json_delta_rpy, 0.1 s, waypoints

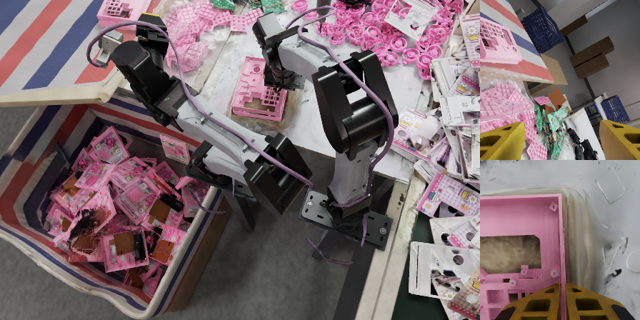R 277 90 64, 31 5 -95, 16 -99 0, 2. L 172 381 276, 82 57 -10, 35 -36 87, 55. Camera -226 -91 863, 30 24 -92, 39 -91 -12

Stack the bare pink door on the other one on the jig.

{"right": {"position": {"x": -0.4, "y": -1.3, "z": -14.0}, "rotation": {"roll": -0.3, "pitch": 0.1, "yaw": 0.2}, "grip": 0.00}, "left": {"position": {"x": 0.3, "y": -0.6, "z": 0.5}, "rotation": {"roll": -0.1, "pitch": 0.0, "yaw": -0.1}}}
